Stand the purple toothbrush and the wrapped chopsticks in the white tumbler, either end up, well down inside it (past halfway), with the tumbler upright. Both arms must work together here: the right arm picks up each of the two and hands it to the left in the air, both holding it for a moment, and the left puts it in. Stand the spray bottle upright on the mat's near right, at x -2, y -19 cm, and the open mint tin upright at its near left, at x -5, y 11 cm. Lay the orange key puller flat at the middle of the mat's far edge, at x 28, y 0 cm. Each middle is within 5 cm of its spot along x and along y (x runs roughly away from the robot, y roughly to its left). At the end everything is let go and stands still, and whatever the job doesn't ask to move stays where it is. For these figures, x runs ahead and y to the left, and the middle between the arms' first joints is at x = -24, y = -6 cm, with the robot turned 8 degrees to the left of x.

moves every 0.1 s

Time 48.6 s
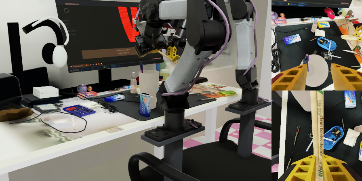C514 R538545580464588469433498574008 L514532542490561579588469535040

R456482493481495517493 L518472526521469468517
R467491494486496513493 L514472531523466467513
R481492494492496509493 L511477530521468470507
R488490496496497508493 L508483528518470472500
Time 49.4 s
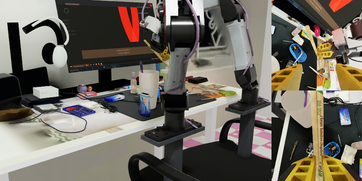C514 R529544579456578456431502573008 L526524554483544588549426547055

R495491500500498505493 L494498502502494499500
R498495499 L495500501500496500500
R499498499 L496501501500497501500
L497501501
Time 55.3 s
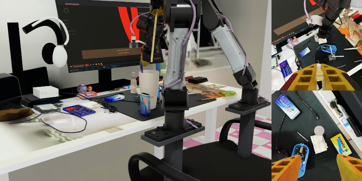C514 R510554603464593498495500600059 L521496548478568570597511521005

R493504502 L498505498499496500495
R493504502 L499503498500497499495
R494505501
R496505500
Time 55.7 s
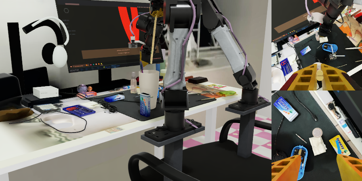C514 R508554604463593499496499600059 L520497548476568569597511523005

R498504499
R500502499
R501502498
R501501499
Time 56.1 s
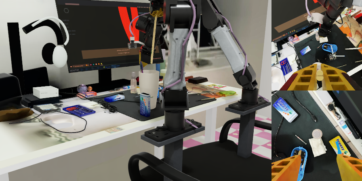C514 R508555604462593500497499600059 L520497547476568569597510524005

hold
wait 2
R497505500 L500504503502500500495
R494509500500499501500 L500508506503500500495
R487521500500499501513 L498522507504500500495
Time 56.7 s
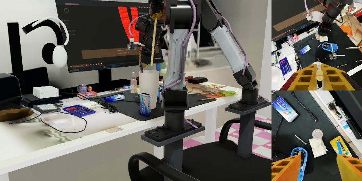C514 R507556604463593499497500600059 L520500547476569569597510524005

R481531500500499502513 L496531508506499500495
R477542500500499502508 L496546507506499501495
R475548500 L496551508507500501495
R478543500500500502488 L496550509507500501495
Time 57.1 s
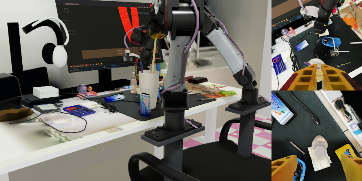C514 R502571603464593497495501600070 L520521546476570567597511524005

R480535501501501502488 L495545510507500501495
R485520502501501502493 L497532511507500500495
R490510503 L497524509506500500495
R494502503 L499510509505501500495
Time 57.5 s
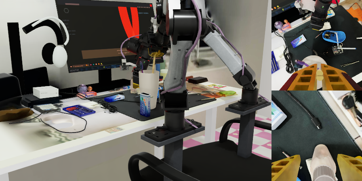C514 R498580602464593496495502600061 L519537546475571566596511525005

R496498503 L499504506504501500495
R498499503501500501460 L500498506504501500495
R499499502501500501460 L500497504503501500495
R499499502501500501474 L500497504503501500527
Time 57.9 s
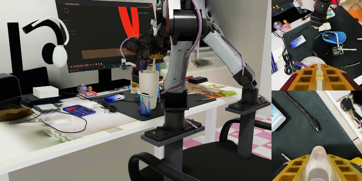C514 R498579602463593497495501600027 L519538547475569568596510525008

R499499502501500500490 L499496503503501500527
R500499501501500500490 L499497502502501500520
R500500501500500500490 L500498501
R501495500 L503496497499501500500
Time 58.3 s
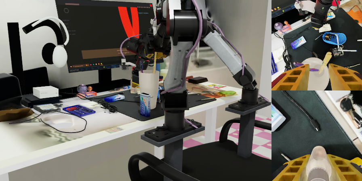C514 R498580602463593497495501600027 L519537547475568569596510525031

R502491500 L505494492
R506478498 L504484484498499499500
R511465497 L501472477498496498500
R528454494 L486464475500486496500
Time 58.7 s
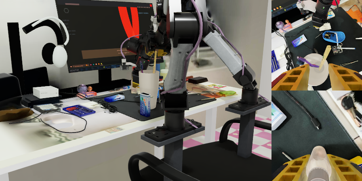C514 R498580602464593496495502600027 L519535544475569568596510525031

R542442493502501503490 L471465474502477495500
R561442485503500504490 L451484477501466492508
R572447482503499505490 L438499479500459491508
R577461480503499505490 L433515484500455489505
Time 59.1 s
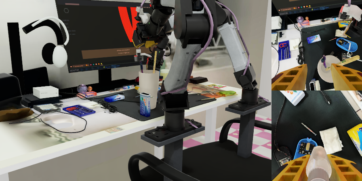C514 R520566594467594496497503600027 L504527537458569559582501557039

R576472478502498505490 L434522489502454489500
R575481475502497504490 L436531493503454490500
R575485473501496505490 L437536496504454491500
R574491473501496505490 L440540495504453491500
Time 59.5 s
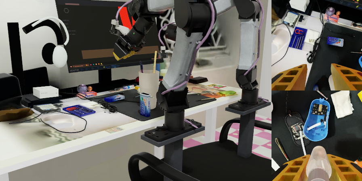C514 R543563587467594498498502600027 L486537535446576537553495585039

R573497472501496505490 L441544496504452491500
R563506475501496505490 L444547496503452492500
R554512477500496504490 L446544498504452493500
R534512482499496503490 L447541500504452494500
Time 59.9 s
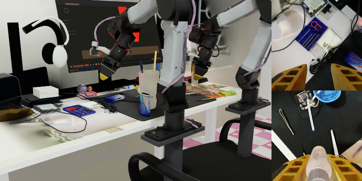C514 R569567579465594500499500600027 L468557535447584506502494600039

R519510486499495503490 L448542500503451495500
R505503491499495504490 L451545501501454495500
R501498495499497504490 L455547500499457494500
R497493498500498505490 L461541501498466494500
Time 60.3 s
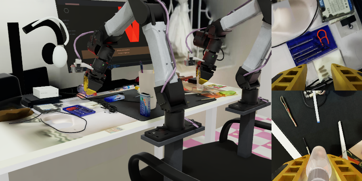C514 R572570577467594498497501600027 L450573539454588487460492591039

R497493498500498505490 L465535502497474495500
R497493498500498505490 L477523502496484497500
R497493498500498505490 L487515503495492498500
R498494498500499504490 L498508499495497498500
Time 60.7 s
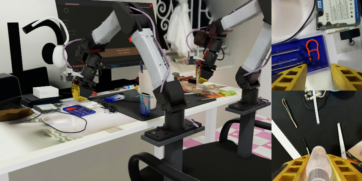C514 R572569577464593498496500600027 L441580543458589482446491583039

R499496497 L502505495494498498500
R500499498 L504505493494498497500
L504505493494499497500
R501501499 L504505493494499498500
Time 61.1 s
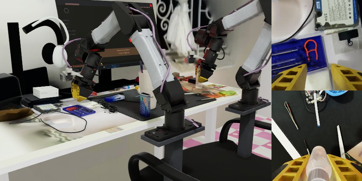C514 R571568576462592498495500600027 L441580544458589482445491583039

R501501499 L504506492494499497500
R502501499 L504505493494499498500
L502503495496499499500
L501500497
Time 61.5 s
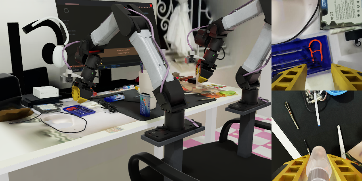C514 R571568576462592498495500600027 L441581542460589478444496583039

L500499498
hold
hold
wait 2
R499505502501500500490 L497501499499500502492
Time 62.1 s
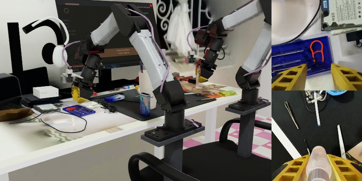C514 R571568576462592498495501600027 L441581541460589477444496583037

R497508504502500501490 L494503498497500504492
R497517504 L490508495495500506500
R496522505 L488514492493500507500
R497523504 L490517492492501506500
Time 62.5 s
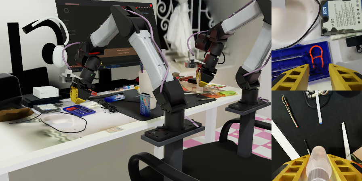C514 R572574575463593497495502600027 L439583540456585473443497582032

R496520505502500501490 L493518492492501504500
R496513505 L496515493493501502500
R496508505502500501490 L498512494495501501500
R496503505 L500508495497502500500
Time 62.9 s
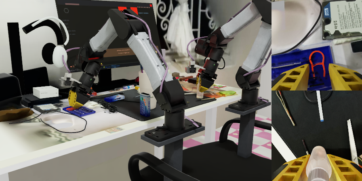C514 R572578575463593496495502600027 L437586539454583468443499582032

R496501505 L501505497
R497501504501500500540 L502505497
R498501503501500500540 L502505497
R498500502501500500536 L502505496
